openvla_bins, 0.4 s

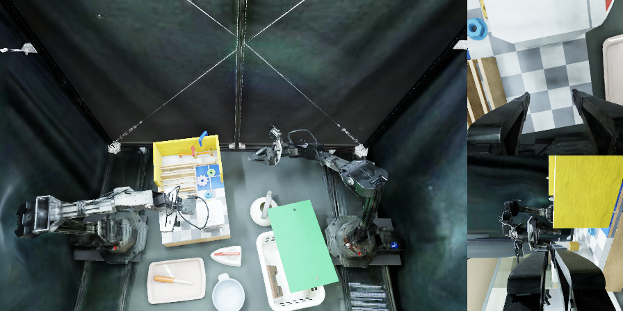R 71 11 1139, -99 13 -8, -2 42 91, 0. L -199 229 1082, 33 43 84, -1 89 -45, 48. Camera 1244, 0 -44 -90

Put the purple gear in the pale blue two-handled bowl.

128 128 128 128 128 128 0 141 92 130 129 120 128 224
